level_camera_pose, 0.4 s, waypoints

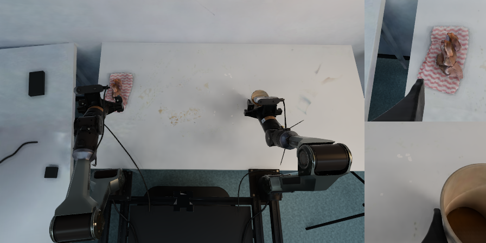R 321 891 360, -4 58 82, 100 0 4, 64. L -271 772 320, -7 73 68, 99 0 10, 91. Camera 964, 1 96 30, 100 -1 0
R580723340496558582600500504064 L432693330493573568599500510091

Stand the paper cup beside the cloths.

R543716347467558574591500541062 L432693330492573568599501510092
